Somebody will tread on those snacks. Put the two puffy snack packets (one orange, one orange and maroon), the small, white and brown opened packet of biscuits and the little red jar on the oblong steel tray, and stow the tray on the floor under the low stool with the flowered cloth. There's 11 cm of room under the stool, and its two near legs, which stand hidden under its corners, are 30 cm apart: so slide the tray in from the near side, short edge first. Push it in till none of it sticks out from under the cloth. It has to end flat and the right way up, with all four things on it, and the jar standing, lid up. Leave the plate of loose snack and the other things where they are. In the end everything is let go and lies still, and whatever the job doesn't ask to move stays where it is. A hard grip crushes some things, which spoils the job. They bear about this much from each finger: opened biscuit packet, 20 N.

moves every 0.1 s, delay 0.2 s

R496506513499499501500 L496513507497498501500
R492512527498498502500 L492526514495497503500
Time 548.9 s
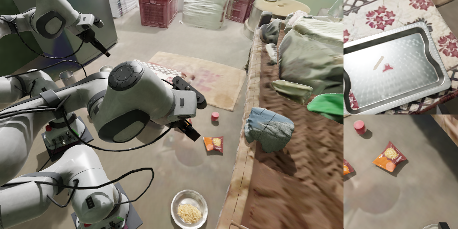C549 R517630343540586530559501420088e387588265 L414637475538588527562497422088e307586370

R486522550497496504495 L485548525490494505488
R483529568497495506495 L481564535487492507488
R482535580497495507493 L477576543485491508483
R482538585496495508500 L476581547484491509492
R482539587496495509494 L476583549484491510486
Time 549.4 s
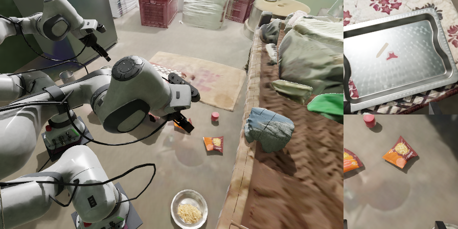C549 R511637358535589529564500423082e392583267 L409652481532593519568491428075e314579376

R483538589495495509500 L476583550484491511492
R484536591496495509494 L478578550485491511488
R484536592496495510500 L479573551485491510494
R484536593496495510494 L484563546487493508491
R483537594496495510500 L488555541489494507500
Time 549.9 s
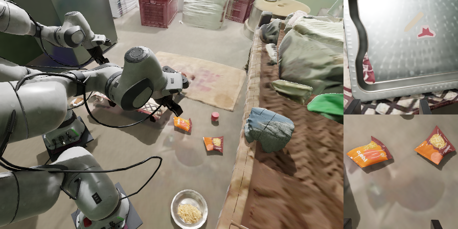C549 R501653389524594526570501429072e412567282 L398684496520598501579484441054e335564401

R483537596496495510494 L493542534492496506493
R482538596496495510500 L497532527494497504500
R482538597496495510493 L500518520497499502500
R483538596496495509500 L502508514
R485538596496495509494 L503501509
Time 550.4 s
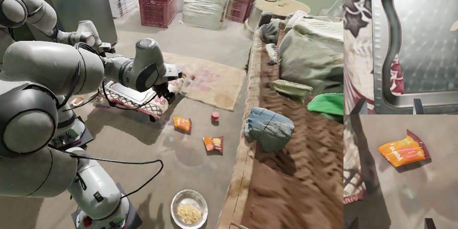C549 R493666417513597522575505434065e431561304 L394698504513599492584484448048e350561420

R485539596496495508500 L504497506
R484539595495495509495 L504496505
R483540594494495509500 L503497503
R483539593494495509494 L502498502
R484538593494495508500
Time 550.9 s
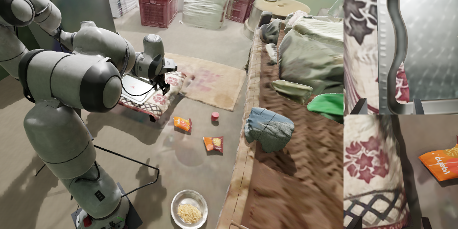C549 R484680448502598518579510440056e451568331 L394699506514599492583484447048e353561423

R485536589494495507495
R486535586494495507500
R490530575495496506500
R494526566495497505500
R498520553496498503500
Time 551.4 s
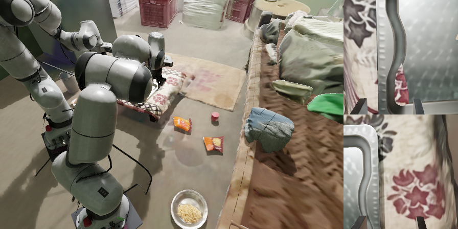C549 R475694479489599511583515446050e463589357 L394698507514599492583484447048e353561423

R501514543497499502500
R504507529
R506502518
R507498509
R507496504499500497500
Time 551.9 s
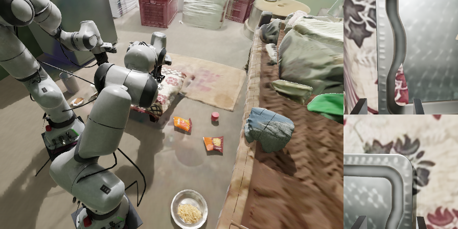C549 R473700490485598509583518447050e464604368 L394698507514599492583484447048e353561423

R506495503
R503495502
R501497501
hold
hold
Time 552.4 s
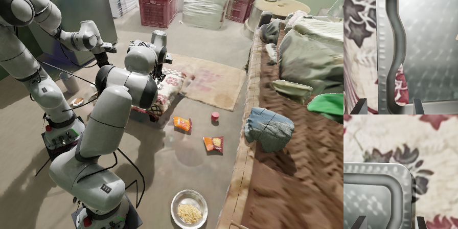C549 R474698492487599508583515447050e464607370 L394698507514599492583484447048e353561423

R501501498
R500501499
hold
hold
hold
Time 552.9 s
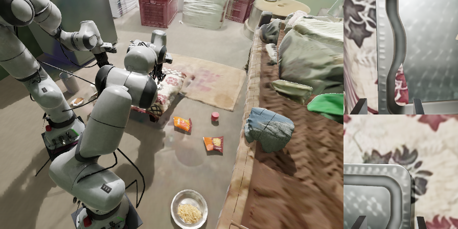C549 R475699492487599508583515446050e464607370 L394698507514599492583484447048e353561424

R498511498500499500500 L499511498
R496522496 L498522497
R496533496 L498534496
R497540498 L497542496
R499537500 L497541498
R500531502 L497536499
R501521503 L498528501
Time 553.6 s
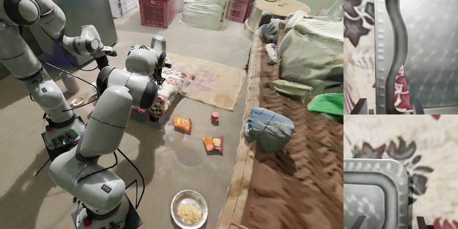C549 R473709489487599506583514446050e464609371 L394707505516598491583482448048e357562427

R501514504 L499522501
R501509504 L500516502
R501507504 L501512502
R501509504 L502510502
R501510504 L503508502
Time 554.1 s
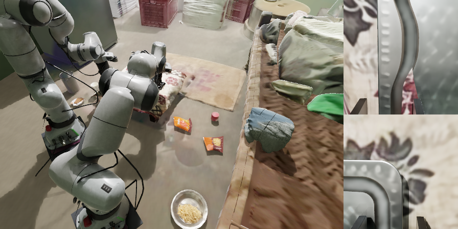C549 R473714489487599506583514446050e465612372 L393715505515599491584483448048e364564432

R501510504 L503507502
R501510504 L503505502
R501510504502499500460 L503504502500501501460
R501510504502499500460 L503503502500501501460
R500500500500500500460 L500500500500500500460
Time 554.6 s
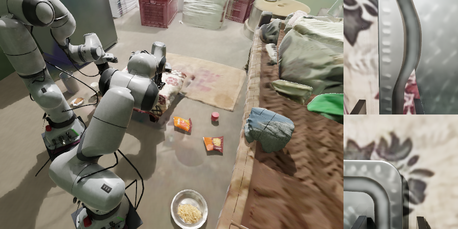C549 R473714489487599506583514446042e464612372 L393716505514599491584483448039e365564433

R500500500500500500464 L500500500500500500468
R502501499500500500473 L503504496499501500478
R505501498500500500479 L502505496499501500479
R504501498500500500479 L502505496499501500479
R504501498500500500479 L502504496499501501479
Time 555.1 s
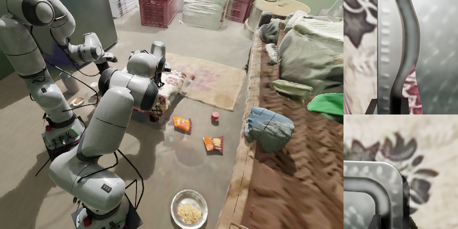C549 R473714490487599506583514446023e464612372 L393716506515599492584483448024e364564433

R504501498 L501504496
R504501498 L501504496
R503501498 L501504496
R503501498 L500504496
R503501498 L500504496
R502499499 L500502496
R502497499 L501499496
R502493499 L501494496
R501489499 L501489496
R500483500 L500483496
R499477500 L499478496
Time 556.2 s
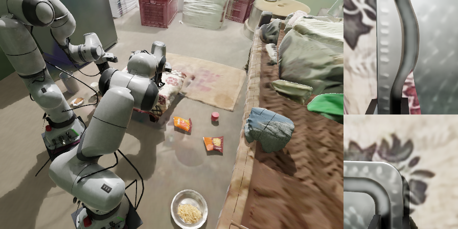C549 R474714490487599506583514446023e465612372 L394715506515599492583483447024e364564433

R498473500 L498474496
R497470501 L498472497
R496472501 L497474497
R495475501 L495477497
R494480501 L494482497
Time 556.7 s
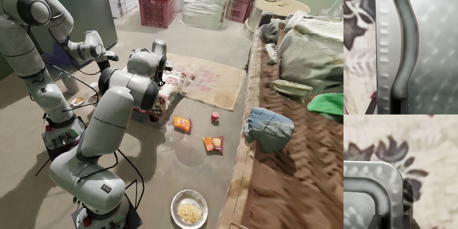C549 R475710489488599506583514446023e465610371 L395711505514599492583484446024e362563431

R493484501 L494485497
R493486501 L493488497
R493487501 L493488497
R493487501 L493489497
R493488501 L493489497
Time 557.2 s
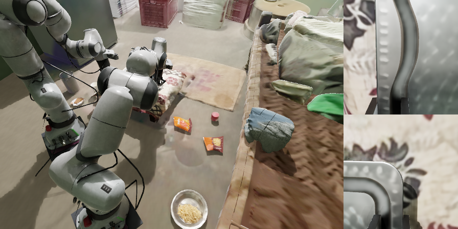C549 R475708489488599506583513446023e464609371 L395709505514599492583484446024e360563429

R493491502 L494491498
R495495502 L495494498
R497499501 L497498497
R499502500 L499501497
R500504500 L501502498
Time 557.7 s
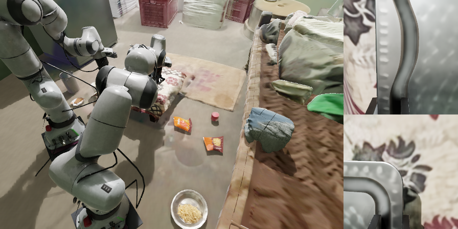C549 R473704490487599506583514446023e464608370 L393706505514599491583483447024e357562427

R500503501 L502502499
R501503501 L502501500
R501503501 L502501500
R501503501 L502501500
R501503501 L502501500
R501503501 L502501501
R501502501 L502501501
R501502502 L502500501
R501502502 L502500502
R500502502 L502500502
R500502502 L501500502
R500501502 L501500502
R503501498 L504500498
R506501494 L507500495
R511500486 L512500488
R514500479500501499490 L516499482
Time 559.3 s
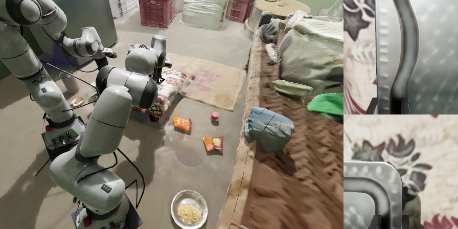C549 R474705489487599506583515446022e465607370 L394707504514599491583483448024e357562427

R518497469500502499490 L521498474501501499490
R521494461 L524496469501502499490
R524491453500503499490 L528494462500503499490
R527489446500504499490 L531493458500504499490
R528489441500504499490 L532493455500504499490
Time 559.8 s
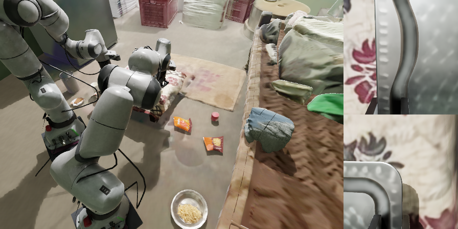C549 R482707482486599506583515446023e468602366 L402708497513599491583484447023e357561425

R528489439500505499490 L533494453500504499490
R527489437500505499490 L532494452500504499490
R525489437500505498490 L531495453500505499490
R524489437500505498490 L530495453500505499490
R524489437500505498490 L529495453500505498490
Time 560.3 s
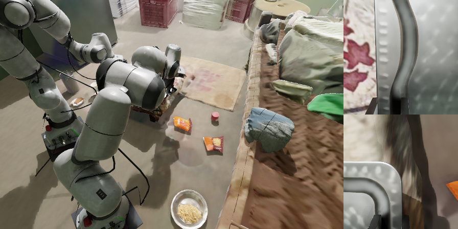C549 R495706464486599507580515442023e472591355 L416707482513599490581484443023e356561420

R523489436500505498490 L529496453500505498490
R524489436500505498490 L530496452500505498490
R523489435500505498490 L530496452500505498490
R523489435500505498490 L529496452500505499490
R521489435500505498490 L528496452500505499490
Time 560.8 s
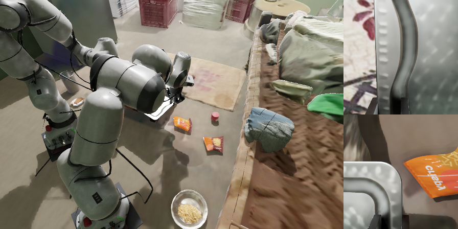C549 R507706441486599507576515437023e472581343 L429706464512599490577484438023e356560416

R520489435500506498490 L528496453500505499490
R519489435500506498490 L527497452500505498490
R518489435500506498490 L526497452500505498490
R516489434500506498490 L525498452500505499490
R515489434500506498490 L524498452499505499490
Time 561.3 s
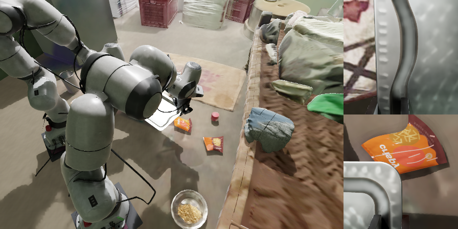C549 R516705422486599508573515433023e470575334 L439705449512599490574484434023e357560413

R514490433500506498490 L523499452499505499490
R513490433500506497490 L523499453499506499490
R512490433501506497490 L522500453499506500490
R511491433501507497490 L522501453499506500490
R509492432501507497490 L520503452499506500490
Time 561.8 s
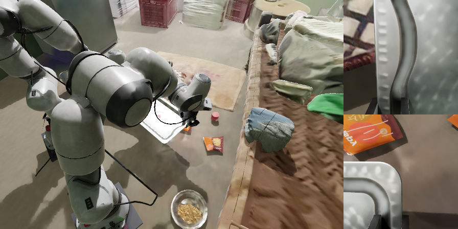C549 R523705399486599508569516429023e466569324 L448705431512599489569484430023e359560411

R508493431500507497490 L518504451499506500490
R504495431500506497490 L515507450499505500490
R501497431500506497490 L512509450499505501490
R497503434500506497490 L508515453499505501490
R493508436500506497490 L504520455499505501490
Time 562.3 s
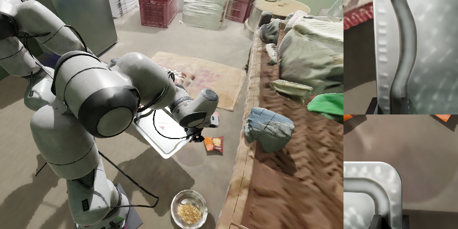C549 R526706376487599509563516424023e461565317 L454705413512599489564484425023e363561409

R490518447500505497490 L500530463499504501490
R489526456500504497490 L498539471499503501490
R490533471500503497490 L497546481
R491538481 L497550489
R493542490 L497551495
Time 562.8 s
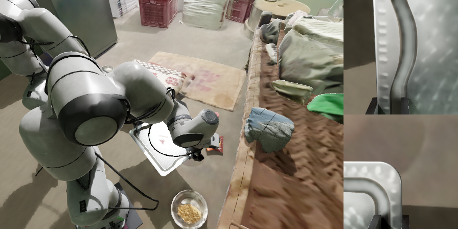C549 R524715356490599510559514420023e462565314 L454716398511599488560484421023e374563408

R495545494 L499551499
R498545497 L501550502
R500544499 L503549504
R501541501 L504546505
R503538502 L505544506
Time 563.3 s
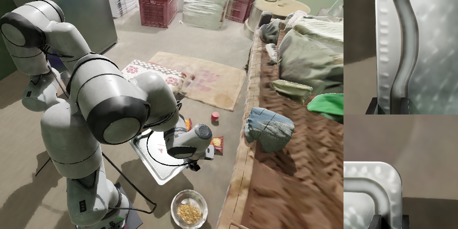C549 R521729353490599510558514420023e471569318 L452731396511599488559484421023e390569409

R503534503 L506540506
R503531503 L506537506
R503526502 L505532506
R502522502 L505527506
R502513502 L504519506
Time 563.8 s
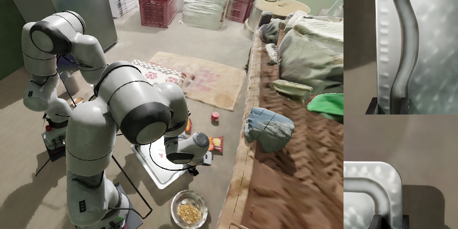C549 R522742354490599509558513419023e481576322 L452743396510599488559484421023e403578413

R502507502 L504512506
R502501502 L504507506
R501498502 L504504506
R501497502 L503503506
R500498502 L503503506
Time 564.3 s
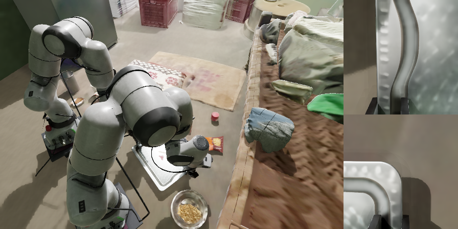C549 R522746354490599509558513420023e486580323 L453747396510599488560484421023e408582414

R500498502 L502503506
R499498501 L501503504
R498499500 L500502502
R498499499
R498499499
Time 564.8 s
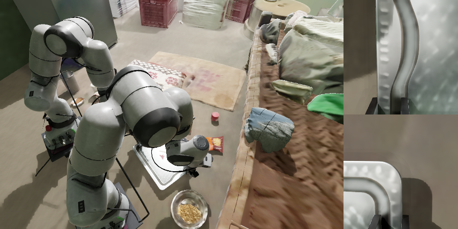C549 R523746354490599510558514420022e486580322 L454748397511599487559483421023e409583416

R498499499
R498499499
R498499499
R498503498 L500503501
R498507498 L500506501
R498511498 L500510501
R499515499 L500512501
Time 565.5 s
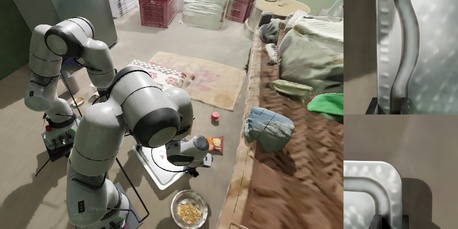C549 R522746354490599510558514420022e486580322 L453748397510599487559484421023e409583416

R499517499 L501513501
R500517500 L501512502
R501515501 L502510502
R502514501 L503508502
R502510501 L503505503
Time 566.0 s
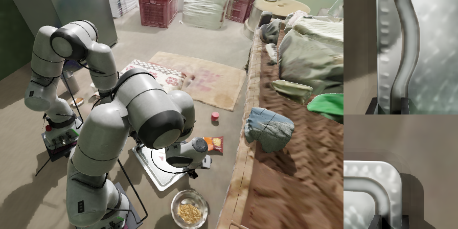C549 R522750354490599510558514420022e489582323 L453752397510599487559484421023e412586417

R502508501 L504502503
R502506501500500500523 L503501503500501499523
R502506501500500500523 L503501503500501499523
R501506501500500500523 L503501503500501499523
R502506501500500500515 L502500500500502499514
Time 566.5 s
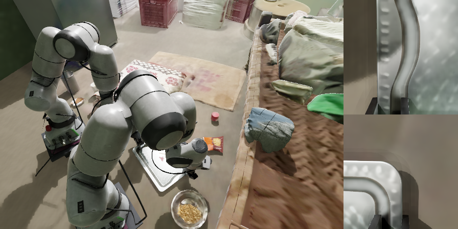C549 R522751354490599510558514420034e490584323 L453753398510599487560484422037e413588417

R502506501500501500507 L500500498
R502505501 L499499497
R503504501 L499500497
R503502502 L498500498
R502501501 L498500498
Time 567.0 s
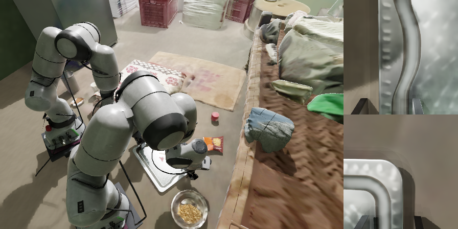C549 R522752354490599510558514420045e491584323 L454753398511599487559483421046e413588418

L498500498
L498500499
L498500499
R499497500 L498498499
R499495500 L498496499
R499486500500500500505 L498487500500499501505
R499477500500500500505 L498478500500499501505
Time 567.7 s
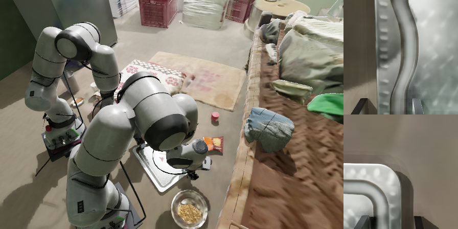C549 R522752354490599510558514420045e491584323 L454753397511599487558483421046e413587418

R500459505 L498457501
R498444509 L497439500
R498443532501492503506 L496416500
R498447552501483504506 L494399501
R500461569501477505510 L490391511501496501500
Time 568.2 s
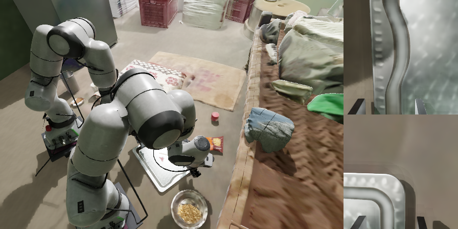C549 R525742360490599513561516422055e486580324 L456741397511598486557483419051e400578414

R504474578500475506506 L487390520501496501500
R507485581500475506510 L482408546501493501500
R510493582500475506506 L480427567502491501500
R513499582499475506510 L478448582502490502500
R515502582499474506506 L478461588502490502500
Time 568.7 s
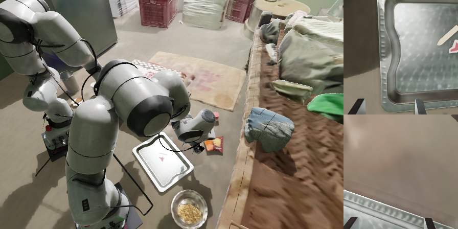C549 R526731388483598513579521443069e481579329 L456711407512599488558483420051e373563409

R517503582500473506510 L474469587502491502500
R518503583500473506505 L470472585501492502500
R519503578499474505508 L461475580501493502500
R519503574499476505500 L454476577501493502500
R517510562499479504507 L445479571501493501500
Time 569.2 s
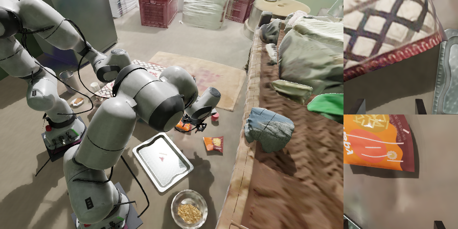C549 R530728422472596509592529473082e489594341 L446701445511599494568488428051e357560411

R516517551498482503500 L437483565501493501500
R513524530497487501500 L429486559501494501500
R511528515496492500500 L425488555501494501500
R508521504496494500500 L423489551501494500500
R506512498496496499500 L421490548500493500500
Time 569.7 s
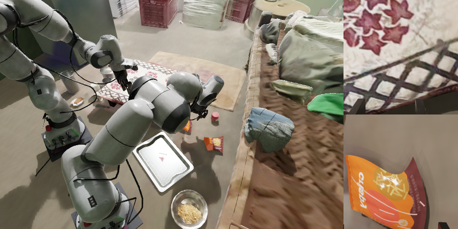C549 R534733439468594507594533488087e494609350 L424698473509600499574492434051e349560411

R505503496496496499500 L419491543500493500500
R503499495496496499500 L418491540500493500500
R502497494495496499500 L417492535501494499500
R501499493495496499500 L416493532501494499500
R501500495496497498500 L414494527501494499500
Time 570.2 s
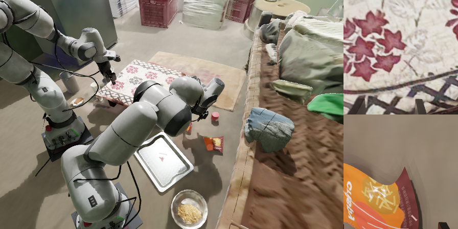C549 R535735439467594506594534490087e495614352 L393698492508600503580495440051e342561408

R501502497497499499500 L414496525501493499500
R500502498 L413502519501493499500
R501502498 L413507516502493499500
R502501498 L415518509503493499512
R502500499 L417528501503493499512
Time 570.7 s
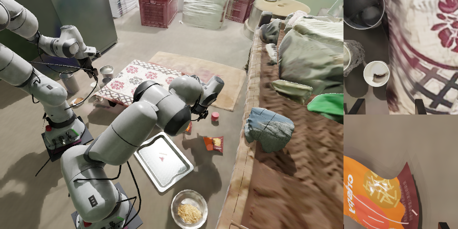C549 R535735438467595503594533491087e494614352 L359699501508600506585496447052e339561408

L421541489502493500522
L425550480502493501513
L432555477502493501523
L438556476501493501513
L452555482501495502512
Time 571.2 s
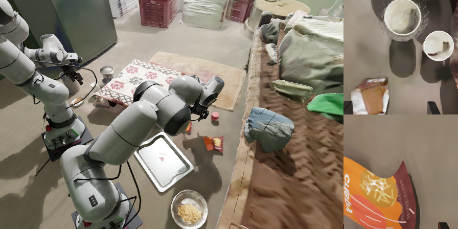C549 R535735438468595503594532490087e494614352 L333713498509599510589497454076e340562415

L462554489501497504505e581528608
L470551496501499504500e577533602
L477550500502499504500e569537597
L485544502502500503500e556535582
L492538503e542531567
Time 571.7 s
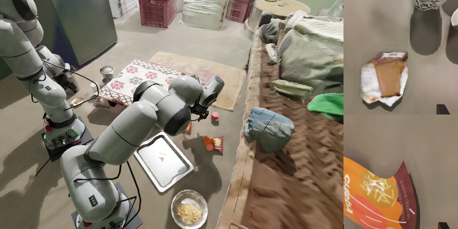C549 R535735438468595503594532490087e494614352 L321725491507599510591498459088e351565436

L498530506e529526550
L500520509
L500509513
L502502514503499497500
L504498514503499496500
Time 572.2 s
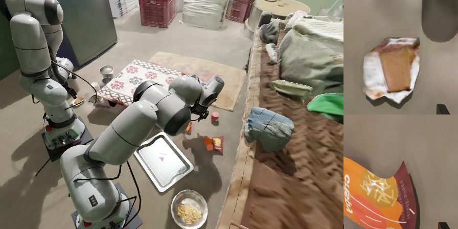C549 R535735438468595503594532490087e494614352 L319734489503600508590501457088e361571450

L506497512503499495500
L505497510503499496500
L504498506502499497500
L503498503
L503498501
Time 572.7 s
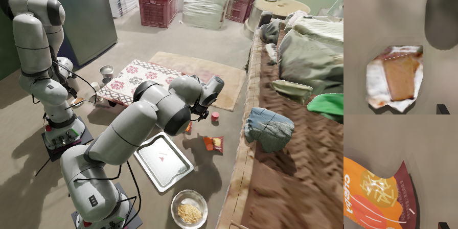C549 R535735438468595503594532490087e494614352 L319734492506599511591499458088e362572451

L502498500
L501498500
L501499499
hold
L500500498
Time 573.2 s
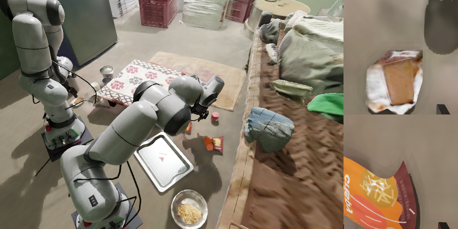C549 R535735438468595503594532490087e494614352 L320734493507599511591499458088e361572451

L500500497
L500500497
L500500497
L500500498
hold
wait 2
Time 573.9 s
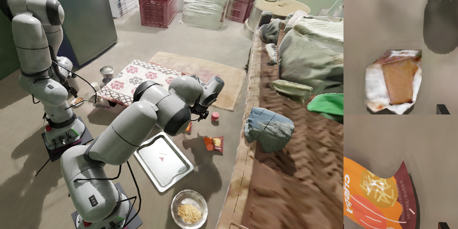C549 R535735438468595502594532490087e494615353 L320734493507599511591498458088e361572451

hold
R497506501500502499500
R494513502500504498500
R492527503500504496500
R492540505500504493500
R491542505500503493500
R490541506500502493500
R490534506500501490500
R490527506500501486500
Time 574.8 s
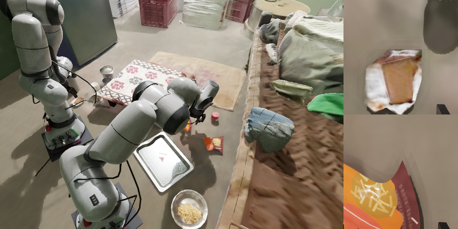C549 R531746438471596502595529486087e492615355 L320734493507599511591498458088e361571451

R491519506499501483500
R490514504498500482500
R491514501499500486500
R492515500500501490500
R493512499502501501500
